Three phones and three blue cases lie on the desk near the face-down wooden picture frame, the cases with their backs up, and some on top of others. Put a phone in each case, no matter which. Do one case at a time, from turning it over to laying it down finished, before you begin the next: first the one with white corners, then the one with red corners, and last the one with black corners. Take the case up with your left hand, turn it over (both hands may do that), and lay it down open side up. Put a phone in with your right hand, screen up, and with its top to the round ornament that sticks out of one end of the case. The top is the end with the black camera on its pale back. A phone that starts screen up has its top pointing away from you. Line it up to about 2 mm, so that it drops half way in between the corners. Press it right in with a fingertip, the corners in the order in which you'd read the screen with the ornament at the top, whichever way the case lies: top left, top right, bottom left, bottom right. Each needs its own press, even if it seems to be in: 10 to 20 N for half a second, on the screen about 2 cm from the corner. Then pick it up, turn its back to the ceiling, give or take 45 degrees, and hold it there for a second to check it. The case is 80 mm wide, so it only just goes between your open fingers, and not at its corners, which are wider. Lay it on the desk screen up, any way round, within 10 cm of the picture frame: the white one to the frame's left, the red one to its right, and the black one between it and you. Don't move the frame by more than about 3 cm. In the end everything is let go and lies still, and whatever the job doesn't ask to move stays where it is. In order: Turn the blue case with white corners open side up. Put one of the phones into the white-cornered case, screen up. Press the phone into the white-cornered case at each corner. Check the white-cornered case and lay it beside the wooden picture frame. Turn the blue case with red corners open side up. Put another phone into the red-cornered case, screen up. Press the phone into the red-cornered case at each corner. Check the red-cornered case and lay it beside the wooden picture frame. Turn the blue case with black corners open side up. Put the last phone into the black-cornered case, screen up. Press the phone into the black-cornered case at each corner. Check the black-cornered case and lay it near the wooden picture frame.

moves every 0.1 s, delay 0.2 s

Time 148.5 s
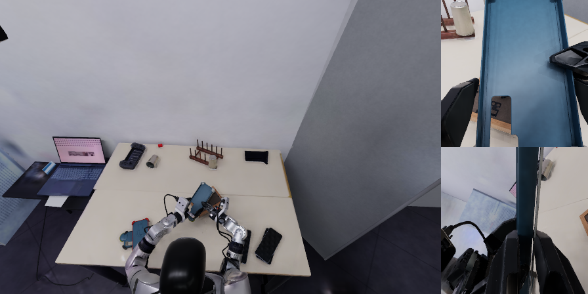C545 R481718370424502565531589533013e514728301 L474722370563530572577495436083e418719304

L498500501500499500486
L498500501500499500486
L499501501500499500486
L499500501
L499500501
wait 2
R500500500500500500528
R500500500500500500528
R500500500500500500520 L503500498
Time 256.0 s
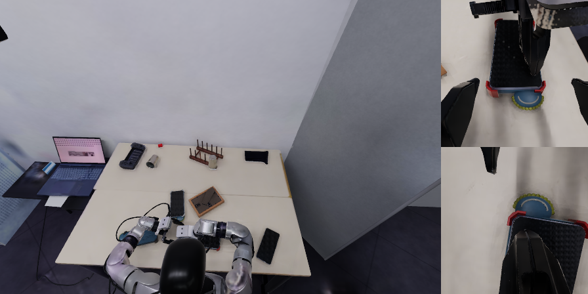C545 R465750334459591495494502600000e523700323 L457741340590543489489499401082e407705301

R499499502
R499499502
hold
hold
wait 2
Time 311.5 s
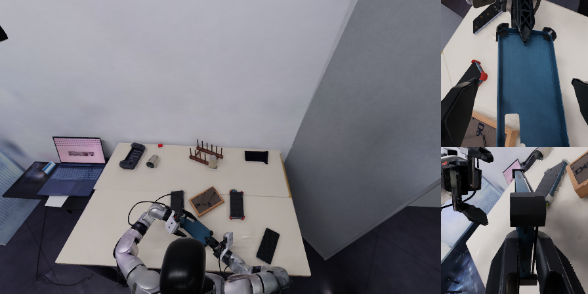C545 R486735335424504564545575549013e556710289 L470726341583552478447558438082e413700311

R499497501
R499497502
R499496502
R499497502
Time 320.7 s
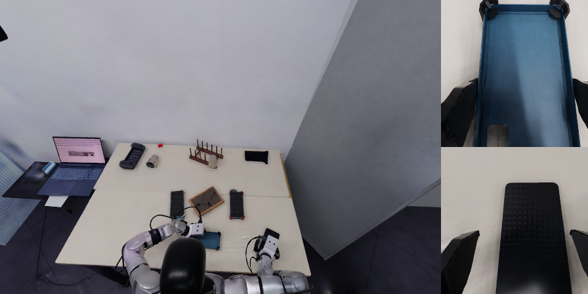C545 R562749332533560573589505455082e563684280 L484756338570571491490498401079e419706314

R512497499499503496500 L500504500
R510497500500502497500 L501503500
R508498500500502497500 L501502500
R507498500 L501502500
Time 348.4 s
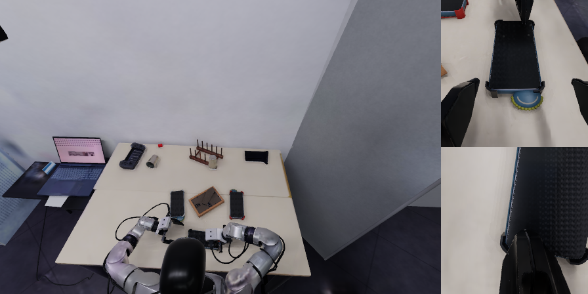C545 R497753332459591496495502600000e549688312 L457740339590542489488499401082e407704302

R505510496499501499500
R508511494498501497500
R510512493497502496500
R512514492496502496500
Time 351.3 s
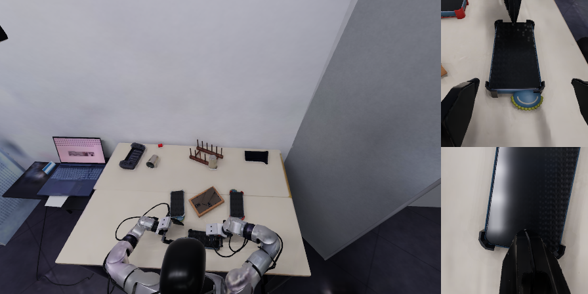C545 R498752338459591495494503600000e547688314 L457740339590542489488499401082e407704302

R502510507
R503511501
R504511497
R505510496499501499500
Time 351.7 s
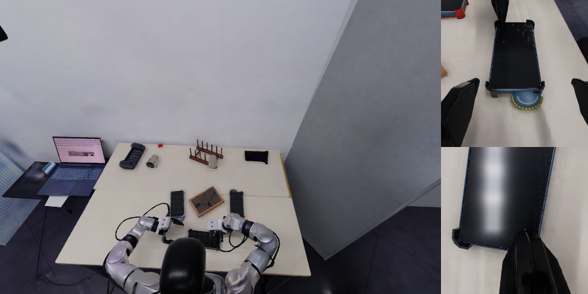C545 R498754343459591496494502600000e546689315 L457740339590542489488499401082e407704302

R506510495
R508512494497502497500
R510514493496503497500
R512516492496503496500
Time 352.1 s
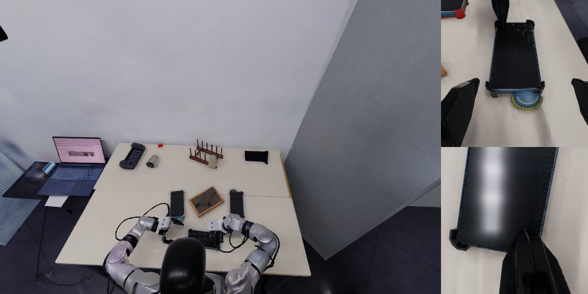C545 R498755343458591496493501600000e546690315 L457740339590542489488499401082e407704302

R511516491496503496500
R511515492496503496500
R510514492497503496500
R510514492497503496500
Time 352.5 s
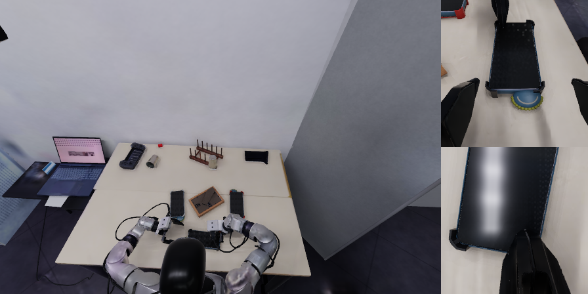C545 R498755343457590496493501600000e546690315 L457740339590542489488499401082e407704302

R510514492497503496500
R511514492496503496500
R511514492496503496500
R510514492496503496500
R510514492496503496500
R510514492496503496500
R510514492496503496500
R510514492496503496500
R510514492496503496500
R508511494497503497500 L505502500500500501500
R505508496498502498500 L510503500500500502500
R503503497 L514505499500500504500
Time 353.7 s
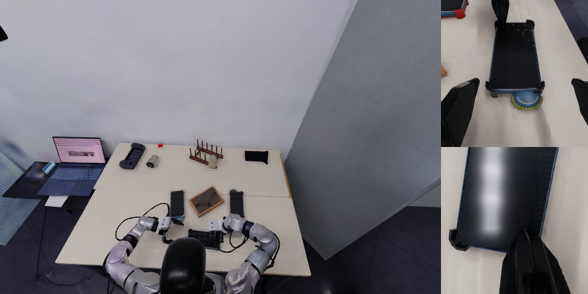C545 R498755343457590496493501600000e546690315 L457740339590542489489499401082e407703302

R502498498499502499500 L516505499500501504500
R501492497498502500500 L518506498500501504500
R500486497498502502500 L519506499500500504500
R496478496498503507540 L522507498500501504500
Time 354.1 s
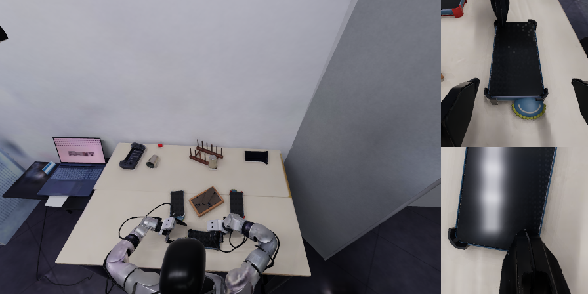C545 R499754343459591496494501600000e546690315 L461742339589545489489498401082e407703303

R495475493497504511540 L524507498501501505500
R493472490495506517540 L525508498501501506500
R491470489495507521540 L524509498501500506500
R496472489495509523539 L525509498501500505500
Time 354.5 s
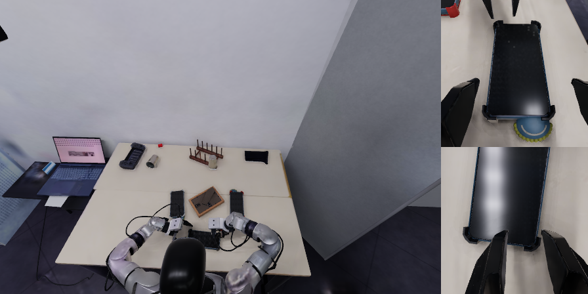C545 R499747342452588497498502600037e549687312 L469744339586550490489498401082e409704305

R500473491497510523523 L524508498501501505500
R511478493499512521508 L523507498501501505500
R519482495502513520500 L521507498500501505500
R525492496504513515500 L517506498500500504500
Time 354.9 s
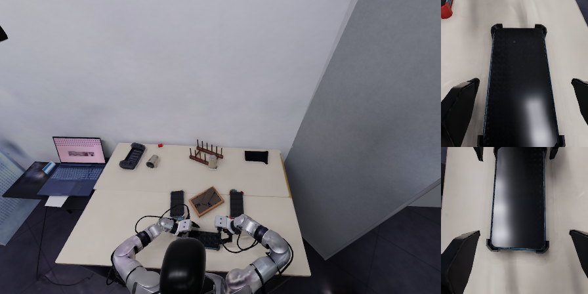C545 R500739339432574500509508599081e555686304 L477746339583554490489498401082e412704308

R524498496505511511500 L512504499501500504500
R522501497504509507500 L509503500501501503500
R519503498503508505500 L508501500
R516504498502506503500 L507501500
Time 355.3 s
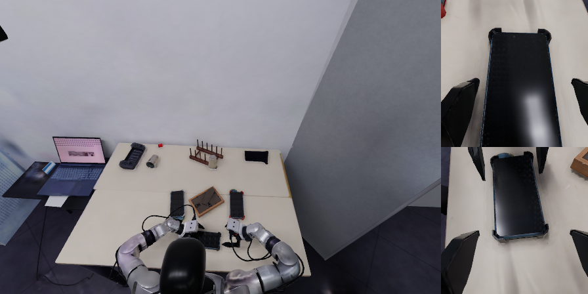C545 R508737336423562513521506598082e560684294 L482748338581558490490497401082e415705311

R515505498501506502500 L506501501502500502500
R514506498500505501500 L506501500
R513506498500505500500 L506501499
R512506498500504500500 L506500499
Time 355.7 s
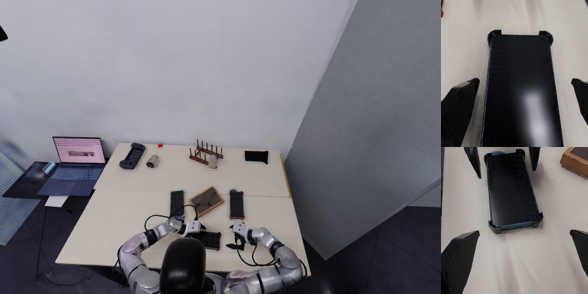C545 R513738336421558519526504596082e561684291 L484749338580559490490497401082e416705312

R512506497500504500500 L506500500
R512506497500504500500 L505500500
R511506497500504500500 L505500501
R509505498499503500500 L503500501
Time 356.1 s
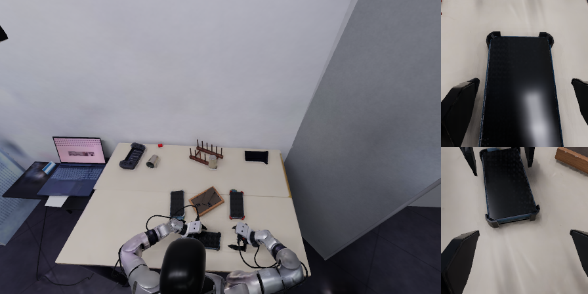C545 R515740336421557522529502596082e561684290 L485749338580559490490497401082e416706312

R507503498 L503499501
R505503497 L502499501
R504503497 L502499501
R504503497 L502499500
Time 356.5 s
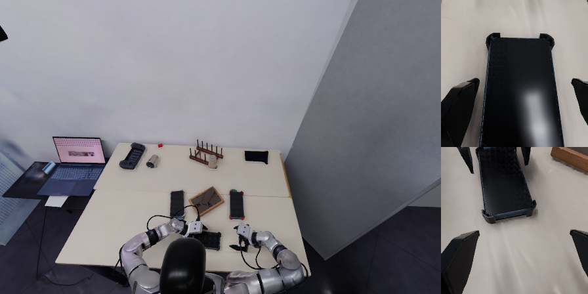C545 R517740336422557525531501595082e562684289 L486750338580559490490497401082e417706312

R504503497
R503502498
R502501499
hold
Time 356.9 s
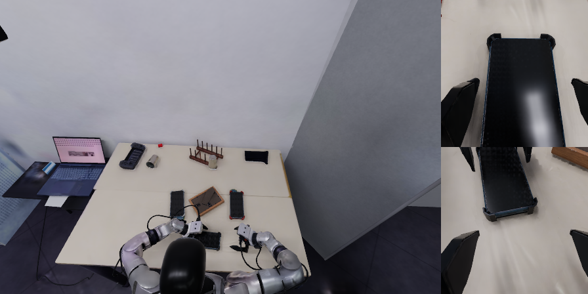C545 R518741335422558524531502595082e562684289 L486750338580560490489498401082e417706312

hold
hold
hold
L500501500504500503500
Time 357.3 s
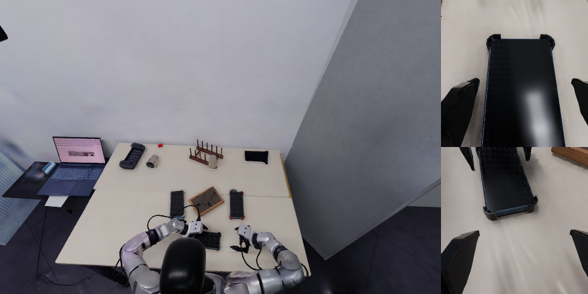C545 R518741335422558525532503595082e562684289 L486749338580560490489499401082e417706312

L499502499508499505500
L498504498512499507500
L497506498514499508500
L499507498511499506500
L498508499508499505500
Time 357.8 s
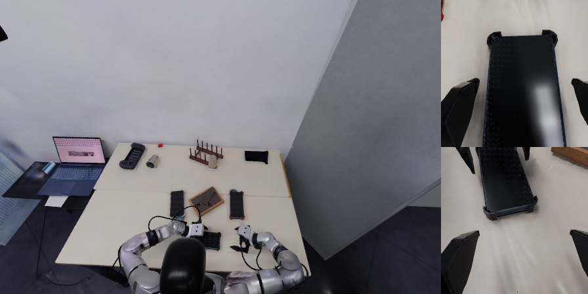C545 R518741335422558525532503595082e562684289 L486750337576565497489508401082e416705312

L498508500505499503500
L498509500
L498510500
L499511500
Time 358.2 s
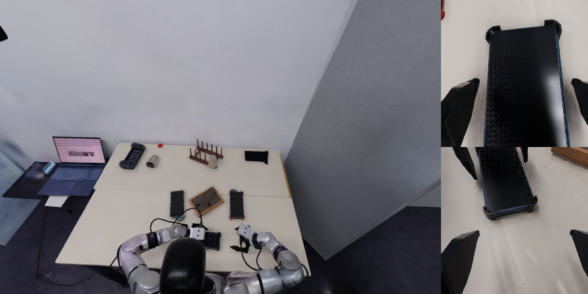C545 R518741335422558525532503595082e562684289 L486752337573569504489518402082e416705312

L499509501
L499508502
L499506503
L499504503498500500500
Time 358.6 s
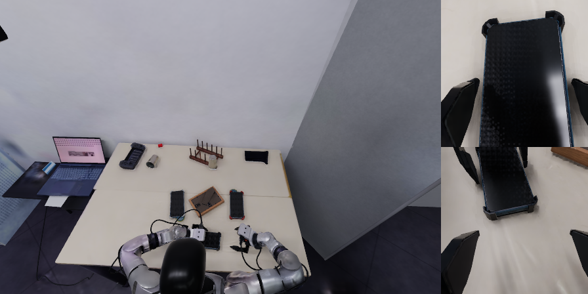C545 R518741335422558525532503595082e562684289 L486755338572569505489518402082e416706312

L499504502495500500500
L499505503493500501500
L499504503491500501500
L499503503490499501500
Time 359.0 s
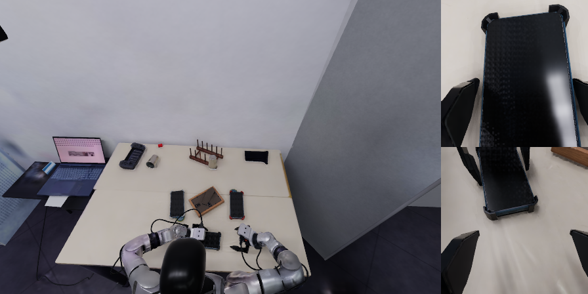C545 R518741335422558525532503595082e562684289 L486757338572570502488515402082e418707312

L499504502489499500500
L499505502489499500500
L499503502493499500500
L499500502497499500500
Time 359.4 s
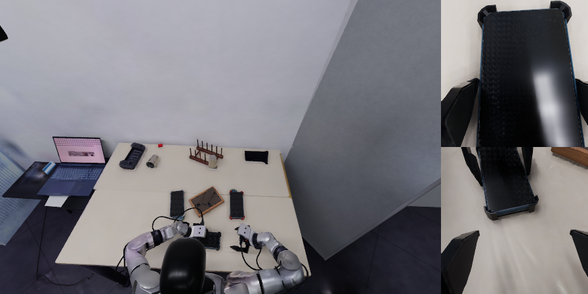C545 R518741335422558525532503595082e562684289 L486758339571571494488504401082e420707314

hold
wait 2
L500498501
L500497502
L500498501500499499482
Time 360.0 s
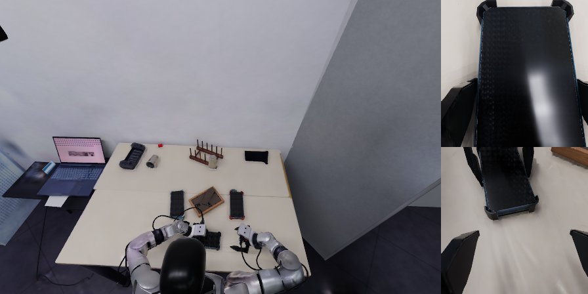C545 R518741335422558525532503595082e562684289 L486759339570571491488500401082e421708315

L500499501500499499482
L500499501500499499486
L500499500500500500486
L500499500500500500486
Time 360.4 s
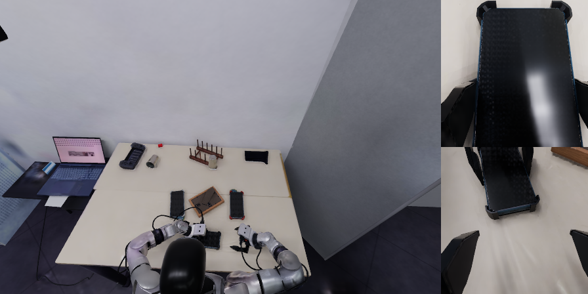C545 R518741335422558525532503595082e562684289 L486759339570571491489499401079e421707315

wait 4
L501493500
L501487500
L500480502502499498490
L500476504503498497490
L498475509507496494490
L498475513510495491490
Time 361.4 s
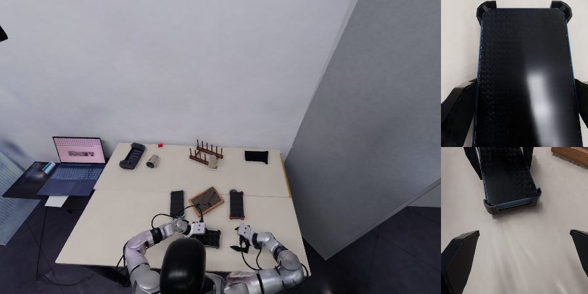C545 R518741335422558525532503595082e562684289 L485754339571570493490500401079e419705314

L496475517514493488490
L496475519516492487490
L495475521518491486490
L495474522519491486490
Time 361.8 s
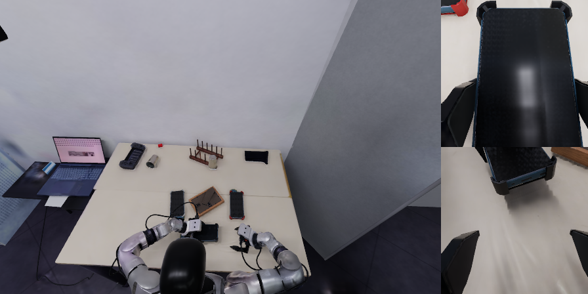C545 R518741335422558525532503595082e562684289 L483747344577563507499512401079e414703311

L494473522519491487490
L494473522519491487490
L493472522519491487490
L492473523519491486490
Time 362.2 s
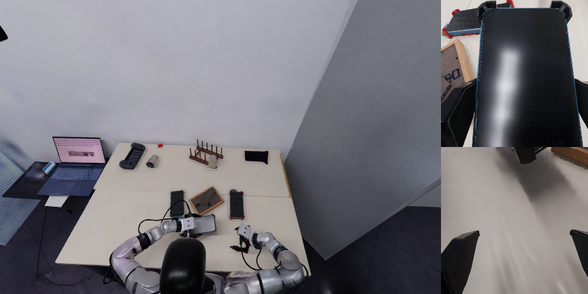C545 R518741335422558525532503595082e562684289 L480740351584547528515529405079e410704306

L490473524519490487490
L491473523519490487490
L492473521519491487490
L491473521519490487490
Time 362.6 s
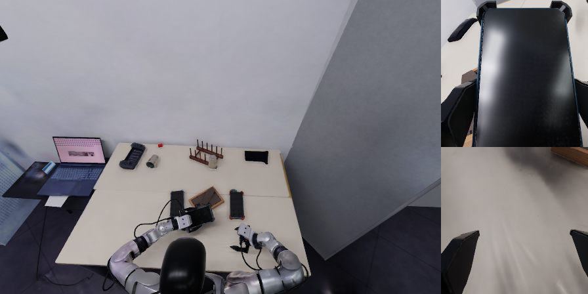C545 R518741335422558525532503595082e562684289 L477732359585527545531544416079e409707303

L490473521519490487490
L490473521519490487490
L489474520519490487490
L488475519518490487490
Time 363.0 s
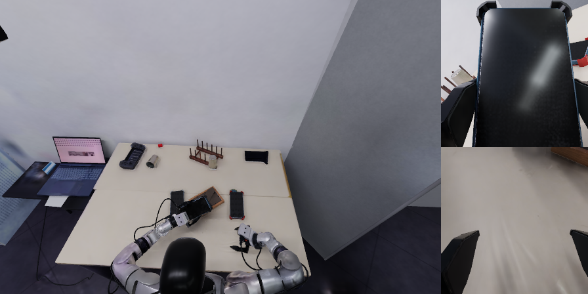C545 R518741335422558525532503595082e562684289 L475724367581503559549553431079e411711303

L488476519518490488490
L489476518518490488490
L490478516516491490490
L491480512514493491490
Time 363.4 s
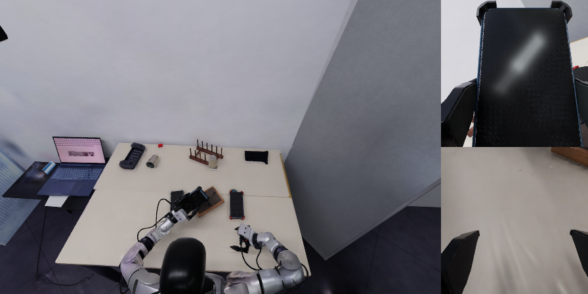C545 R518741335422558525532503595082e562684289 L471716374571479567565557449079e416715305

L495488506523488511490
L498494502533482529490
L503498498539478542490e494496498
L505498497541478544490e495499496
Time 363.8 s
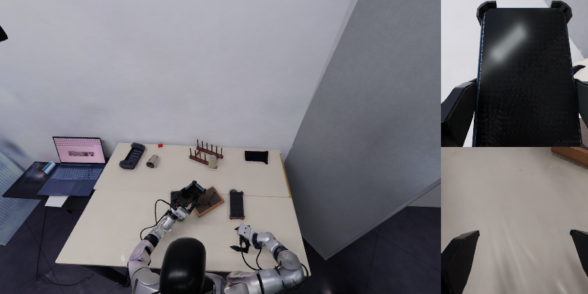C545 R518741335422558525532503595082e562684289 L468711379561463570570566473079e421717308

L502495498542476544490
L501495499542475544490
L501495498543476543490
L502496498543476544490
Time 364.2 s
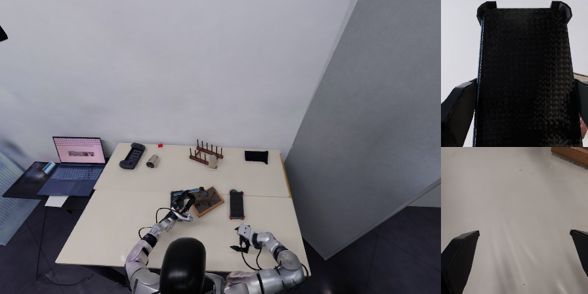C545 R518741335422558525532503595082e562684289 L468711379563464569526593525079e419717307

L502496497543476545490
L503495497543476545490
L505494496529485529490
L504495497516494514490
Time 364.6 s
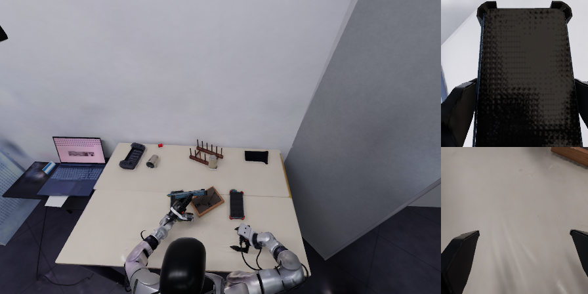C545 R518741335422558525532503595082e562684289 L467711379562464570467569565079e419717306

L503496497506499504490
L503497498504500502490
L503496498503501501490
L503496498
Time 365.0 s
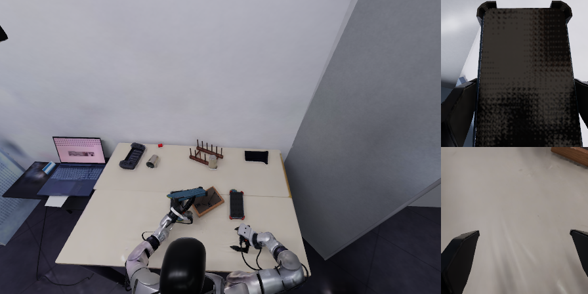C545 R518741335422558525532503595082e562684289 L468711379562463569450550571079e420717307

L503497498
L502498499
L501498499
hold
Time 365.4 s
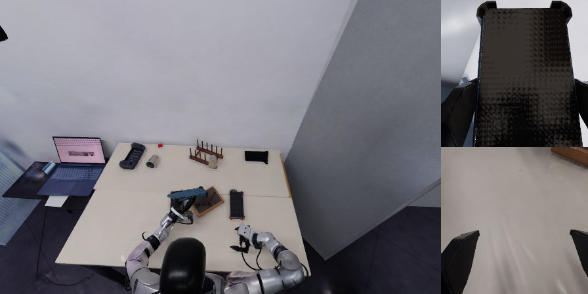C545 R518741335422558525532503595082e562684289 L468710378563462568450548572079e420717307

hold
hold
hold
hold
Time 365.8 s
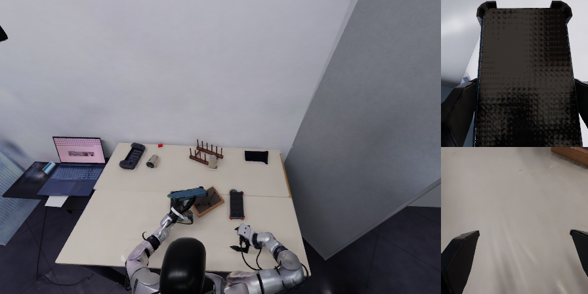C545 R518741335422558525532503595082e562684289 L468710378563462568450547573079e420717307

hold
hold
hold
hold
